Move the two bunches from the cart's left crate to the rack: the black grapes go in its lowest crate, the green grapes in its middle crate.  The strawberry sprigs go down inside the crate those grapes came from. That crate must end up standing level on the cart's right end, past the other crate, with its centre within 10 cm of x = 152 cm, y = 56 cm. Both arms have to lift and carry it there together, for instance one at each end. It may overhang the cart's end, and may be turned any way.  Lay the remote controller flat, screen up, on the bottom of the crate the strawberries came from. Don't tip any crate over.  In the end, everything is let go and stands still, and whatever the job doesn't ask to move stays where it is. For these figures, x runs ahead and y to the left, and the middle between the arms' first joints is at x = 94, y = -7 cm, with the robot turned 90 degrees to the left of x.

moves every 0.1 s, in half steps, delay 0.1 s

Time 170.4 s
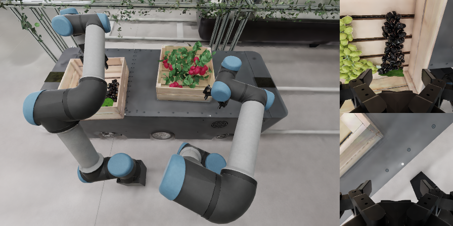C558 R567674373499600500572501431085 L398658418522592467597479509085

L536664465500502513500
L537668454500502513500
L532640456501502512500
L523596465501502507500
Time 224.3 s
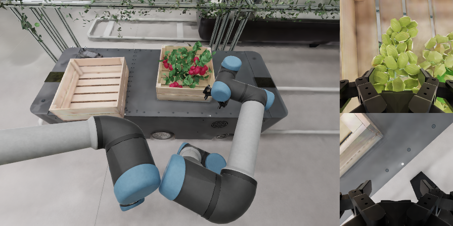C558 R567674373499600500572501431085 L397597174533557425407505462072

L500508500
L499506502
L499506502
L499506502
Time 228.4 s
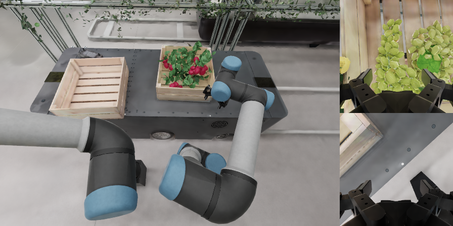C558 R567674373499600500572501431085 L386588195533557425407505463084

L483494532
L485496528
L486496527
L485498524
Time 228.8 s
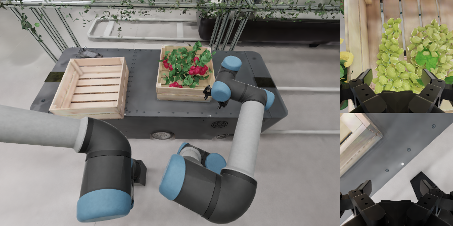C558 R567674373499600500572501431085 L385587198533557425407505463084

L486498522
L488498519
L491498518
L492498516
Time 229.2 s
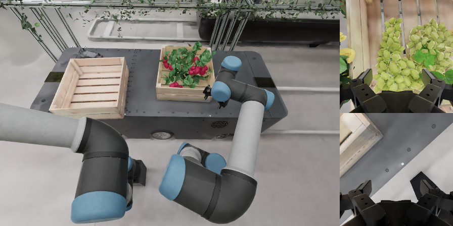C558 R567674373499600500572501431085 L383586201533557425407505463084

L492500516
L493500514
L492500512
L492500512
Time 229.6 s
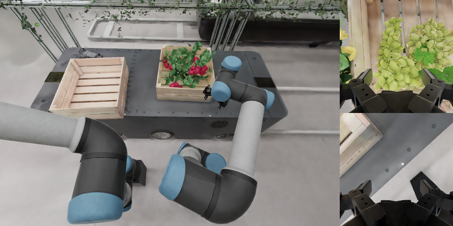C558 R567674373499600500572501431085 L383586202533557425407505463084

L493500510
L493500510
L494500511
L495500509
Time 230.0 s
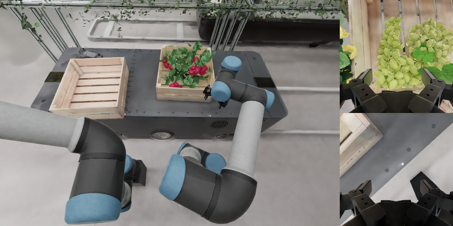C558 R567674373499600500572501431085 L382586203533557425407505463084

L495500509
L495500509
L494500508
L493502510
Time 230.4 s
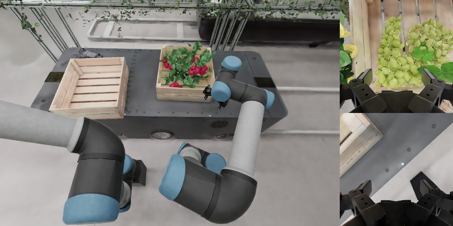C558 R567674373499600500572501431085 L382586204533557425407505463084

L493502510
L494502508
L496502507
L497500505
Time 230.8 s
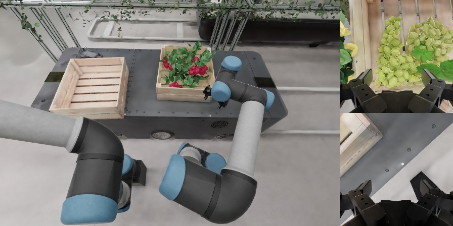C558 R567674373499600500572501431085 L381586205533557425407505463084

L498500504
hold
hold
hold
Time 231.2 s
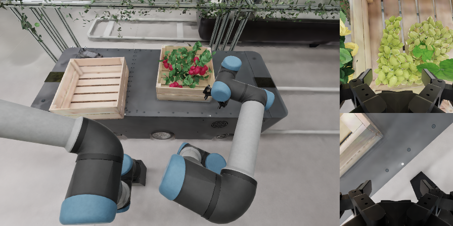C558 R567674373499600500572501431085 L381586205533557425407505462084

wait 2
L493504505
L476512526505506503500
L448524557512514504500
L418538597521522504500
L389552645530532507500
L370564696539542507500
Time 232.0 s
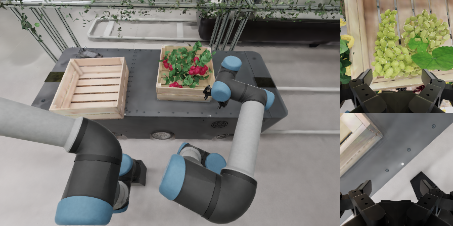C558 R567674373499600500572501431085 L374589213528562427405505468084

L394554666534536504500
L392560705539542502500
L397566748545550501500
L420552706537542499500
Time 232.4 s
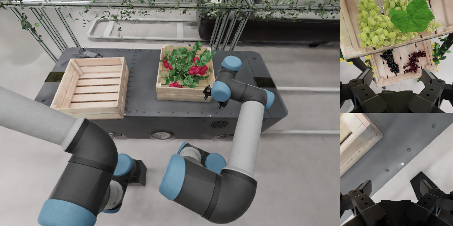C558 R567674373499600500572501431085 L360596236515573434401507486084

L428558758545550496500
L454542694533538497500
L464548749542548492500
L484552800548560489500
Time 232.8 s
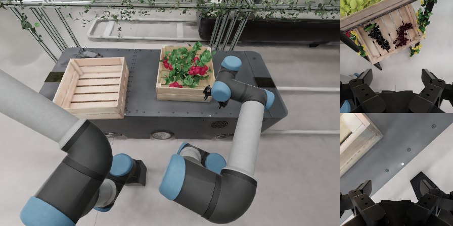C558 R567674373499600500572501431085 L351602264504584445401509506084

L494544751541550490500
L523544795548560486500
L527532719535546489500
L558530757540556483500
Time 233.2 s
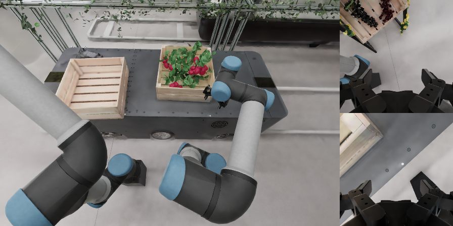C558 R567674373499600500572501431085 L350607297498592462405510530084

L596528786545564478500
L586522734537552481500
L620518751540560475500
L597512678528544481500
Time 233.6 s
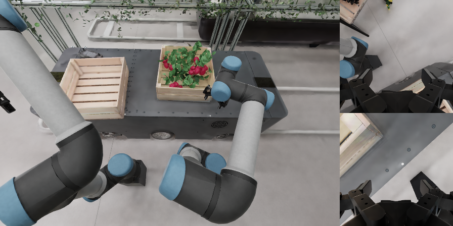C558 R567674373499600500572501431085 L359611328498598478416510553084

L626508691532550478500
L650506694533554474500
L671502696533558472500
L641500649525546477500
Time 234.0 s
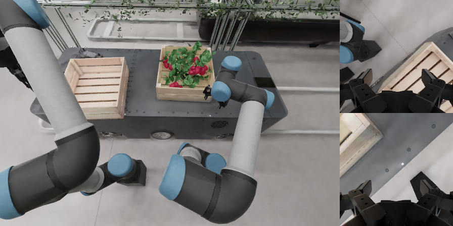C558 R567674373499600500572501431085 L375611352504600491430509571084

L639498628523544478500
L621496601518536482500
L598498576515528485500
L568498551510520489500
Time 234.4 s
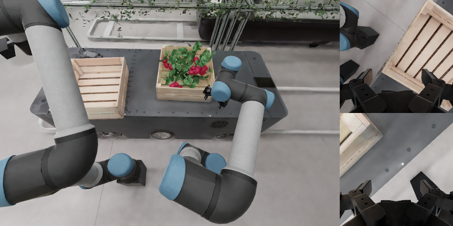C558 R567674373499600500572501431085 L391611367512599499444508582084

L542500528505512494500
L522500514504506497500
L511500506
L505500503
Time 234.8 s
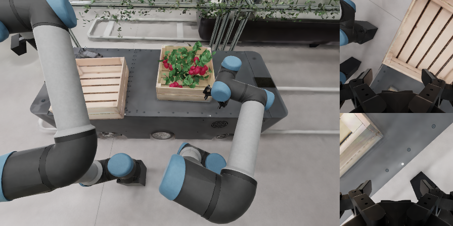C558 R567674373499600500572501431085 L396611371515599501448507585084

L503500499
hold
L507504517501504498500
L531514570505516498500
L575530647512532495500
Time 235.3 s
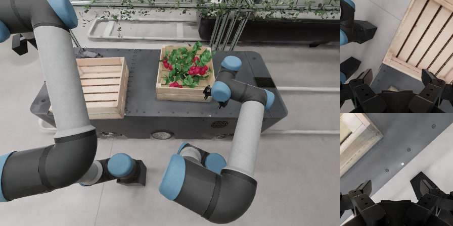C558 R567674373499600500572501431085 L397611372515599501449507586084

L637550731520552492500
L626546705517546493500
L694564753521560490500
L657550689515546492500
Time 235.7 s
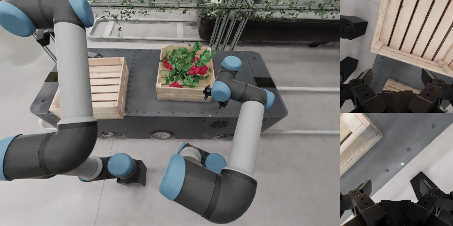C558 R567674373499600500572501431085 L410616396518598505466501594084

L738572728520562488500
L693556672516548490500
L784580700521564486500
L727562649517550489500
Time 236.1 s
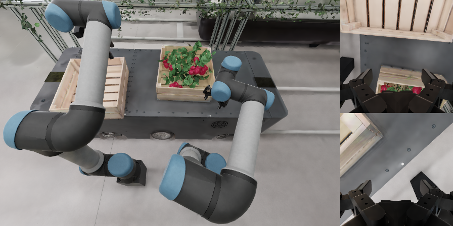C558 R567674373499600500572501431085 L435623420524597508488495599084

L674548608513538493500
L753568617515550488500
L701554586512538490500
L803582598516556486500
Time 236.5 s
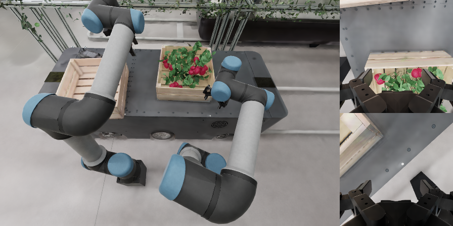C558 R567674373499600500572501431085 L462631435530595509508489599084

L745566570513544489500
L813584560515556485500
L743566540511542488500
L781578523512550486500
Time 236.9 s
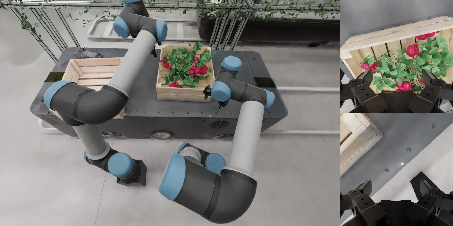C558 R567674373499600500572501431085 L495640444537593507527482595084

L710558512510536489500
L719562498511538488500
L683552493507532490500
L634540493506522492500
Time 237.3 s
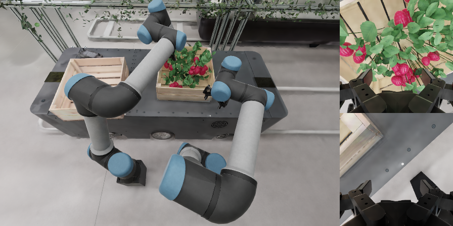C558 R567674373499600500572501431085 L522647444542590505541476588084

L586528495503514495500
L547516500501508498500
L522512500
L510508503
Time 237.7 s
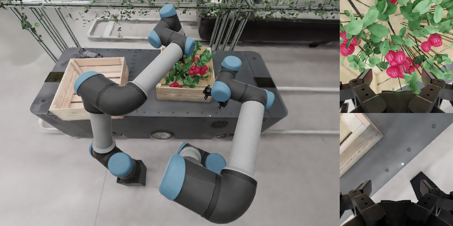C558 R567674373499600500572501431085 L532650443545589503546474585084

L505506503
L503504504
hold
hold
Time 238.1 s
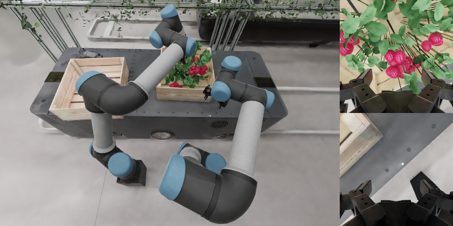C558 R567674373499600500572501431085 L533650444544590503546475585084

hold
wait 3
L503510499
L507522499
L510532498
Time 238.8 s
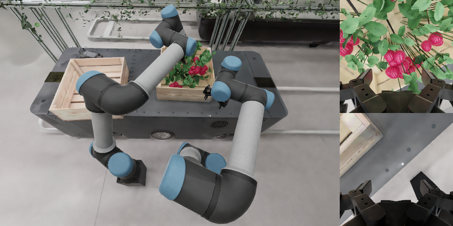C558 R567674373499600500572501431085 L533651444544590503546475585084

L514540498
L514546498
L517550498500498500500
L517552498
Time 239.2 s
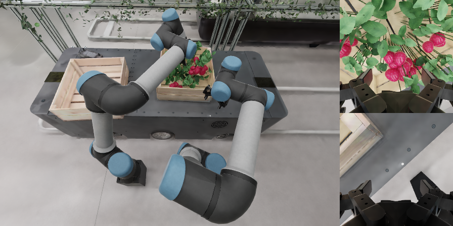C558 R567674373499600500572501431085 L535655444544590503546474585084

L519552498
L519552498
L521552499
L521552499
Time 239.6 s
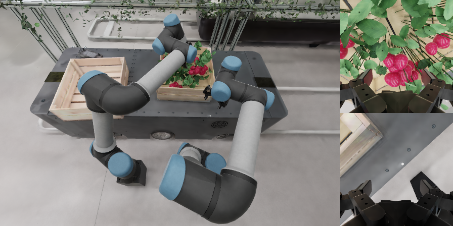C558 R567674373499600500572501431085 L537660444545589503545474585084

L521552499
L521552499
L521552499
L522552500
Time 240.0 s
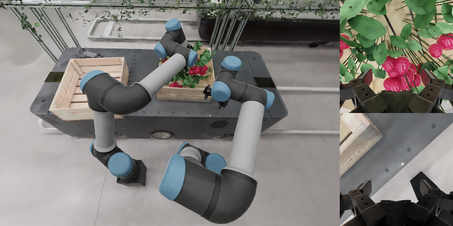C558 R567674373499600500572501431085 L539666444545589503545474585084

L522550500
L522550500
L522550500
L523552499
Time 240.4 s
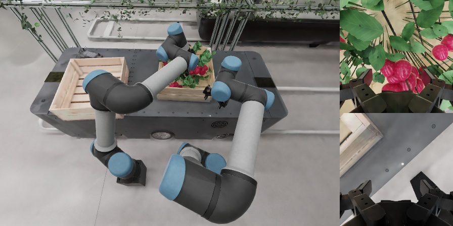C558 R567674373499600500572501431085 L542671444545589503545474585084

L523552499
L523552499
L518540500500500500460
L512530499500500500460
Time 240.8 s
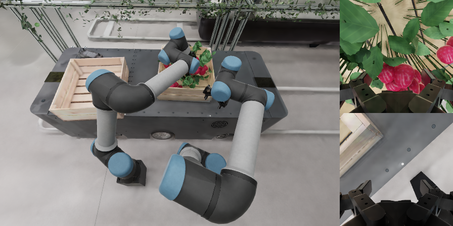C558 R567674373499600500572501431085 L544676444545589503545474585084

L507520499500500500460
L504512497
L501510498500500500460
L501508498499500502460
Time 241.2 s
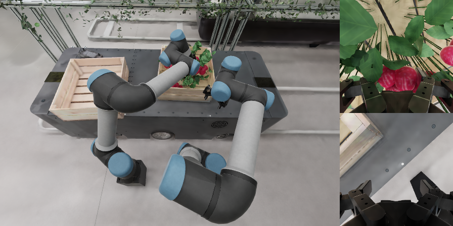C558 R567674373499600500572501431085 L545678444545589504545474585052

L501506498499500502460
L501504498500500500460
L500502500500498500460
L500500500500498500460
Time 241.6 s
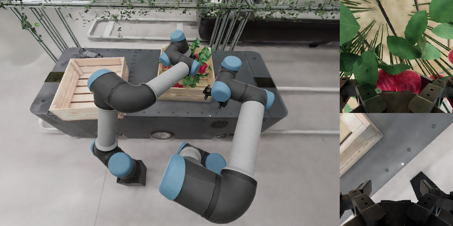C558 R567674373499600500572501431085 L545679444544590503545474585047

L500498500500500500460
hold
L500496500
L500496500
L500496500
L500484500
L500472500
L500460500
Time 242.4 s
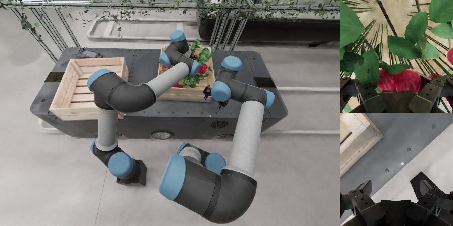C558 R567674373499600500572501431085 L545679444544590503545475585047

L500452500
L500446500
L500444500
L500442500
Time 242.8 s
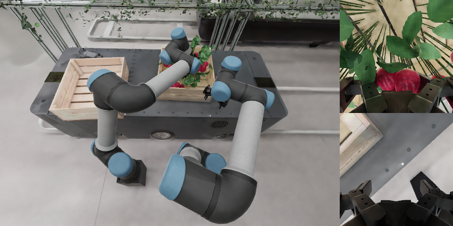C558 R567674373499600500572501431085 L545674444544590503546475585047

L500446500
L500446500
L500446500
L500444500
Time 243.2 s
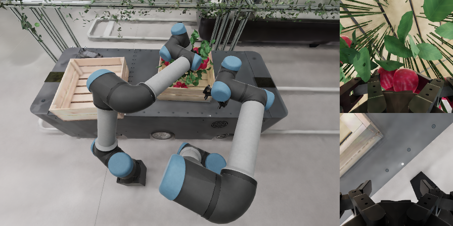C558 R567674373499600500572501431085 L545669444544590503546475585044

L500442500
L500442500501498498460
L498442499501498498460
L498442499501498498465
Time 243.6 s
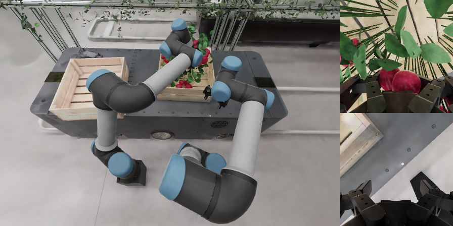C558 R567674373499600500572501431085 L545663444544590503545475586022

L498448499503500499478
L498446499503500499480
L498446499503500499481
L498444499500500500481
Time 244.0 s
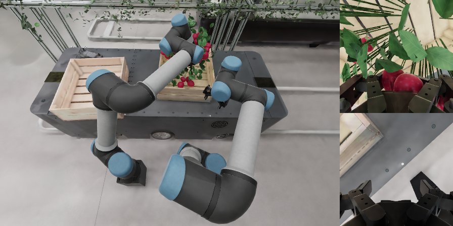C558 R567674373499600500572501431085 L545658444544590503545475586018

L498442499
L500442500
L500444500
L499446502
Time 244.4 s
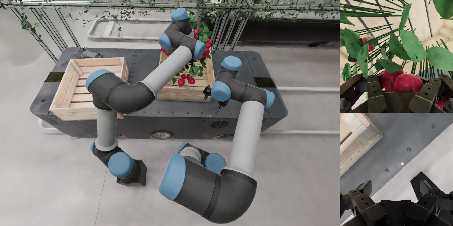C558 R567674373499600500572501431085 L545651444544590503545475586018

L499454502
L499456502
L499456502
L499454502
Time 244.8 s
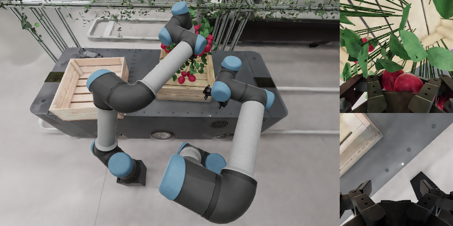C558 R567674373499600500572501431085 L545644444544590503545475586017

L499452502
L499452502
L499450502
L499450502
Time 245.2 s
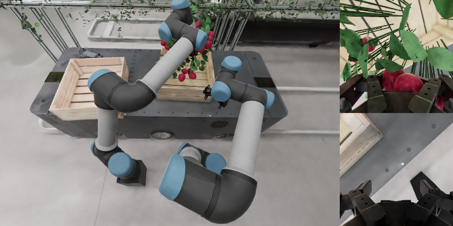C558 R567674373499600500572501431085 L545639444544590503545475586017

L501456503
L501468503
L501480503
L499490502
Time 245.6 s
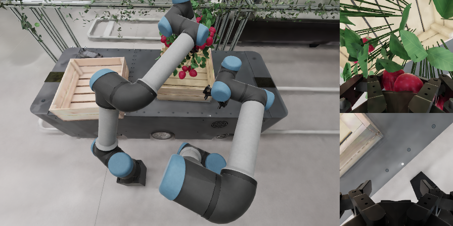C558 R567674373499600500572501431085 L545634444544590503545475586017

L499496502
hold
hold
hold
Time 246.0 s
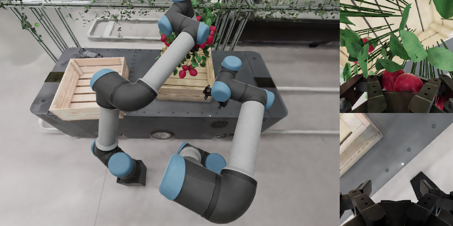C558 R567674373499600500572501431085 L545634444544590503545475586017

hold
L466496505503500504490
L383482514507502513490
L269462516510504525490
L282462511508504524490
L199446495507506535490
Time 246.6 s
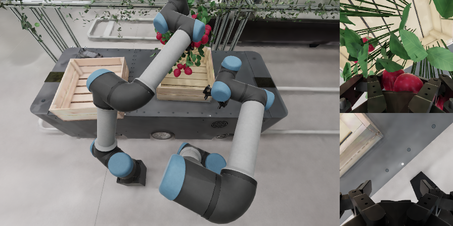C558 R567674373499600500572501431085 L530632446539592505547475585017

L265458489506504528490
L212446466503508533490
L281456466502506526490
L258454449500508527490
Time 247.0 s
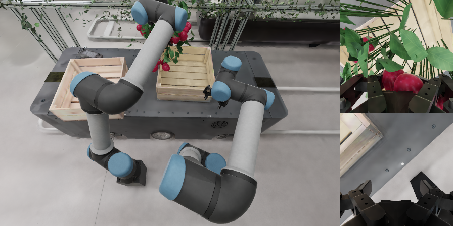C558 R567674373499600500572501431085 L498626445527596506552480583017

L291460446499508524490
L343468455498506517490
L396478466498504512490
L442486477499502506490
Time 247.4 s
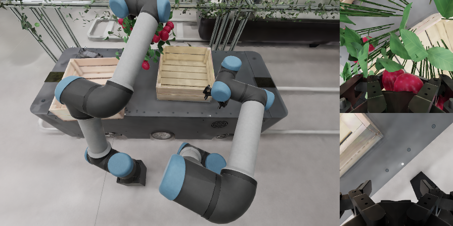C558 R567674373499600500572501431085 L476622440519598505556485582017

L471492487
L487492491
L492494494
L496496495
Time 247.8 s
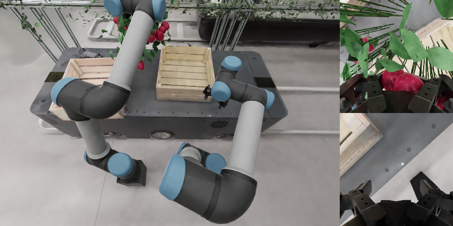C558 R567674373499600500572501431085 L473621439517598505556486581017

L497498496
hold
hold
hold
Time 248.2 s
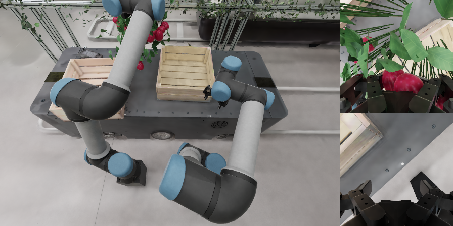C558 R567674373499600500572501431085 L472621438517598505556486581017

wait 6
L459516497495500506490
L347548477481500519490
L204588433460502533490
L223582436461502532490
L278564442467502524490
L217570385453504525490
